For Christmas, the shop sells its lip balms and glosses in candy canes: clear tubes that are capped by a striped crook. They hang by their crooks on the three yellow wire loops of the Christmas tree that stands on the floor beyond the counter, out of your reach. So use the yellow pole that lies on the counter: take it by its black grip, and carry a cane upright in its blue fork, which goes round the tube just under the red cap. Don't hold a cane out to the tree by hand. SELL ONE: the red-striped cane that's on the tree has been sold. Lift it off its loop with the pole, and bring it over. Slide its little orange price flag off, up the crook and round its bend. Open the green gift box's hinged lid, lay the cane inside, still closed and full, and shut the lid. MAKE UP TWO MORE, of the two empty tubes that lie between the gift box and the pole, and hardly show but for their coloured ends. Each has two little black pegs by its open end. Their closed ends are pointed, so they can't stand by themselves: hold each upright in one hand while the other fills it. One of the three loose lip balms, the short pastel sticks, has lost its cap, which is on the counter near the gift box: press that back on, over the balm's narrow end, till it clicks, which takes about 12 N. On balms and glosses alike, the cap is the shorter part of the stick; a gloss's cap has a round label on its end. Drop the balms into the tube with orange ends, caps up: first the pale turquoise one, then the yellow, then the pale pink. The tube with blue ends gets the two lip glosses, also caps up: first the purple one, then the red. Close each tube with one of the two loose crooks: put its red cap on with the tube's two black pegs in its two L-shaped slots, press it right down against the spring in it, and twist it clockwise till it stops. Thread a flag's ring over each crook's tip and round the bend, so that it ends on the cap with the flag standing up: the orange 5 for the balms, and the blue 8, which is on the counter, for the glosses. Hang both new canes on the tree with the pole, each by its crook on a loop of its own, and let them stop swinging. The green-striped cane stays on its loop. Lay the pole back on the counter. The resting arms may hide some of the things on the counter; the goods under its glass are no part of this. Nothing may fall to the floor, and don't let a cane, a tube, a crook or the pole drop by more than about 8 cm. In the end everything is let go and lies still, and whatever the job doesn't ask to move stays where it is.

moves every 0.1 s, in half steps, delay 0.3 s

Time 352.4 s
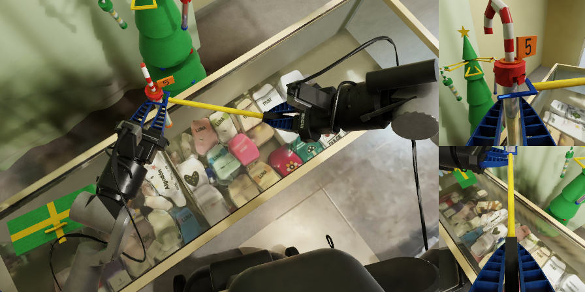C575 R526669308426566514518500598016e626641259 L463672321535503593594499465022e422685194

R493498502
R491496501
R491496501
R493498502
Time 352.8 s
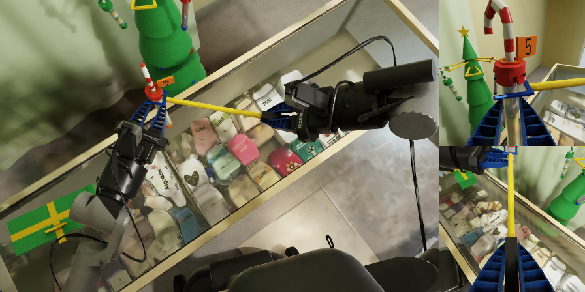C575 R525668308426566514518500598016e625641260 L463672321535503593594499465022e422685194

R496494501
R498490499
R500492500
hold
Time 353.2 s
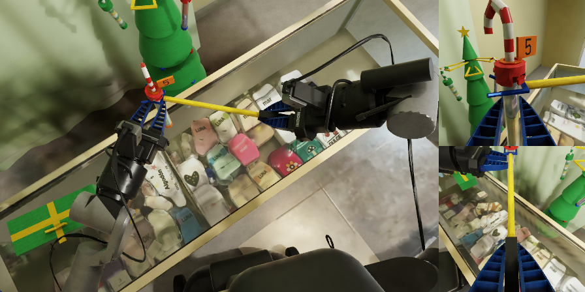C575 R523667308426565514518500598016e624641261 L463672321535503593594499465022e422685194

hold
hold
L500500500500500500527
L500500500500500500527
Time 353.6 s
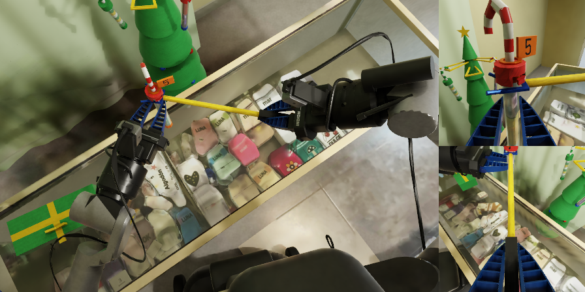C575 R523667308426566514518500598016e624641261 L463672321535503593594499465022e422685194

L500500500500500500521
hold
hold
hold
